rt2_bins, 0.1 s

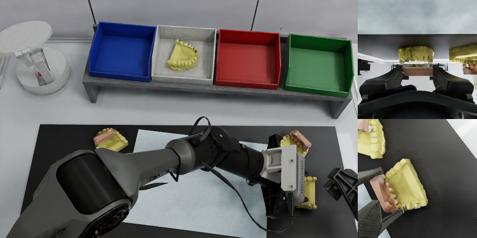R 189 -300 112, 42 8 -90, -60 -72 -34, 76. L 235 -239 55, -15 -83 -54, 99 -17 0, 51. Camera 1 -1 770, 48 0 -88, -2 -100 -1

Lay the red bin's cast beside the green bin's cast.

0 128 128 128 128 128 128 62 127 128 128 128 128 128 152
